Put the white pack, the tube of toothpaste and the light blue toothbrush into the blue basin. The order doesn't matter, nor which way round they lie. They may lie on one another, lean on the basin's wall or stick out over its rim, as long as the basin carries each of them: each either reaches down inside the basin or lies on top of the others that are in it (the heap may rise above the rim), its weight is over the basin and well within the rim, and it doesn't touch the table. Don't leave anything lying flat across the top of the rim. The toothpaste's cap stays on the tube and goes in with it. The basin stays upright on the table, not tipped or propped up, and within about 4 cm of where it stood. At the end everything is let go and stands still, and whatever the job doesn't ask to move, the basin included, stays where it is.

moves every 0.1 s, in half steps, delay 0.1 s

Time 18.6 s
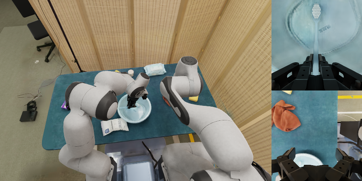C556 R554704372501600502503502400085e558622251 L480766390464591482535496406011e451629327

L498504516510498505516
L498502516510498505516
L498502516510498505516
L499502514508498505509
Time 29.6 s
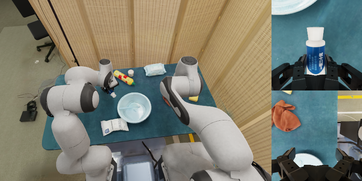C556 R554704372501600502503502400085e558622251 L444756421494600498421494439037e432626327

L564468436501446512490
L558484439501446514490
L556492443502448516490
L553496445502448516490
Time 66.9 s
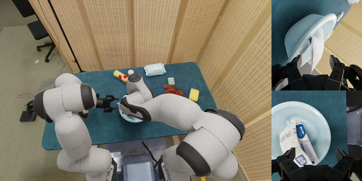C556 R493734370500600500495500400085e549615282 L461750387593535509523425562060e428625324

L462414494494504538514
L480394498494500546514
L496378496495498550523
L509370487495496550515
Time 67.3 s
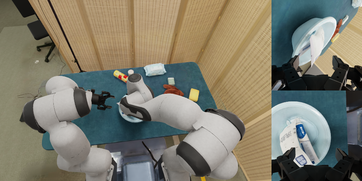C556 R494734370500600500495500400085e549615282 L453741388586551504537431562072e427619311

L512406481497494536512
L510444481498494522506
L506482478499494512500
L502508480495496508500
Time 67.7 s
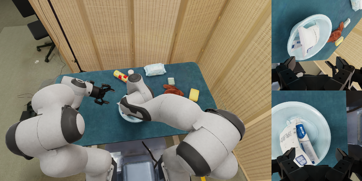C556 R494734370500600500495500400085e549615282 L454726388577564505548437562085e427615291

L503514486495496506500
L503510490495496506500
L505504494498498504500
L504498496
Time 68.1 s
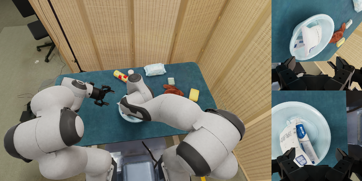C556 R494734370500600500495500400085e549615282 L454728386576565505548439563085e426614289

L504494498
L502494500
hold
hold
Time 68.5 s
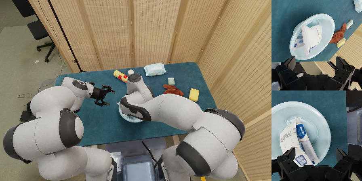C556 R493734370500600500495500400085e549615282 L455727386575566505548440564085e426614288

hold
hold
hold
hold
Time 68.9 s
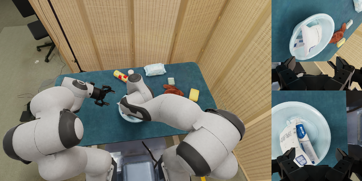C556 R493734370500600500495500400085e549615282 L455727386575566505548440564085e426614288

hold
hold
hold
hold
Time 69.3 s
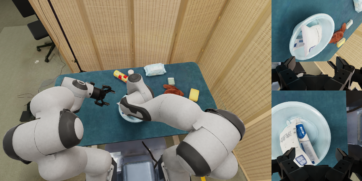C556 R493734370500600500495500400085e549615282 L455727386575566505548440564085e426614288

hold
hold
hold
hold
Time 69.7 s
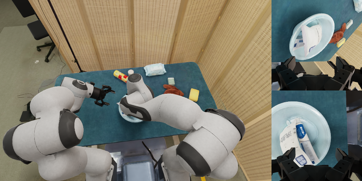C556 R493734370500600500495500400085e549615282 L455727386575566505548440564085e426614288

done
